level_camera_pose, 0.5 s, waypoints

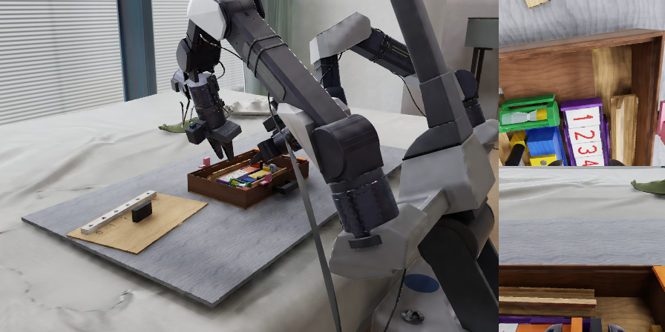R 23 374 1157, -63 60 49, 61 0 79, 29. L -58 334 1064, 22 93 31, -73 -5 68, 29. Camera 436, 0 32 95, 100 0 0
R506594539437560549561500579029 L485583516522593531427495568029

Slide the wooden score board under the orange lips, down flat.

R511589535437560549561500579031 L472583502521593531432491573027
